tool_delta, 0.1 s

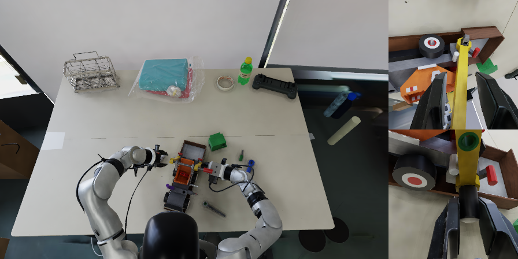R 51 956 350, -77 48 42, 27 -35 90, 18. L -104 884 351, 54 81 23, 8 -32 94, 31. Camera 995, 1 88 48, 100 -1 0

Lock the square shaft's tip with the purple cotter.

R500500500500500500482 L493467485502503475501
